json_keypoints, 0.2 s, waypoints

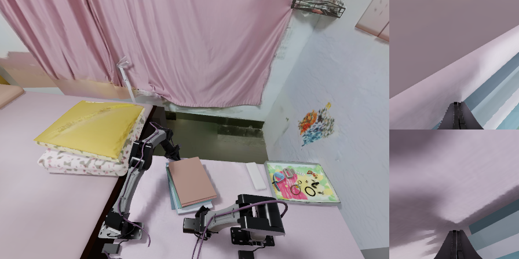R 108 -100 18, 58 -9 -81, 53 79 29, 0. L 412 83 13, -36 -60 -71, 0 -77 64, 0. Camera -119 -13 924, 67 0 -74, 4 -100 3
{"right": {"points": [38.7, -89.3, 115.4, 102.9, -108.3, 15.4, 113.6, -92.5, 21.2]}, "left": {"points": [455.8, 155.2, 98.5, 412.4, 75.4, 19.4, 412.3, 90.8, 6.5]}}

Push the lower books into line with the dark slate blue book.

{"right": {"points": [54.7, -86.8, 122.3, 133.0, -102.2, 32.1, 142.8, -86.7, 40.3]}, "left": {"points": [448.2, 146.9, 94.9, 400.7, 70.3, 15.0, 400.6, 85.9, 2.5]}}
